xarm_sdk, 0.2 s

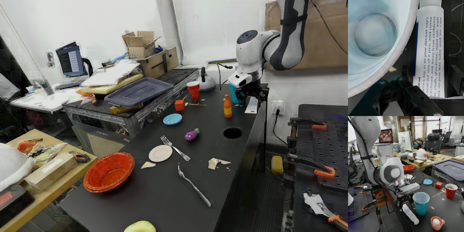R 371 -276 13, 1 -31 -95, -100 -1 0, 60. Camera 231 536 452, 53 -70 -47, -84 -49 -22
arm.set_servo_cartesian([371.1, -275.7, 13.4, -179.8, -18.0, -89.2])
arm.set_gripper_position(584)

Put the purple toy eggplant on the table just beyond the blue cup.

arm.set_servo_cartesian([370.2, -273.4, 17.8, -179.8, -18.0, -89.3])
arm.set_gripper_position(680)
